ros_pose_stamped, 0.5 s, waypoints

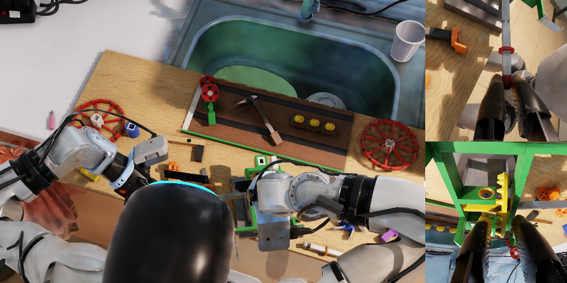R 224 -78 119, 39 13 -91, -29 96 1, 23. L 187 73 91, -20 -78 -59, -79 -23 57, 9. Camera -90 -50 860, 47 8 -88, 16 -99 0
right_pose: {position: {x: 0.2242, y: -0.0781, z: 0.1188}, orientation: {x: -0.140, y: 0.967, z: 0.037, w: 0.208}}
right_gripper: {position: 0.0231}
left_pose: {position: {x: 0.1866, y: 0.0734, z: 0.0912}, orientation: {x: 0.773, y: -0.443, z: 0.123, w: 0.436}}
left_gripper: {position: 0.0090}

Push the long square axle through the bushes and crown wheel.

right_pose: {position: {x: 0.2185, y: -0.0794, z: 0.1358}, orientation: {x: -0.138, y: 0.967, z: 0.037, w: 0.209}}
right_gripper: {position: 0.0239}
left_pose: {position: {x: 0.1878, y: 0.0702, z: 0.0912}, orientation: {x: 0.775, y: -0.443, z: 0.122, w: 0.434}}
left_gripper: {position: 0.0000}
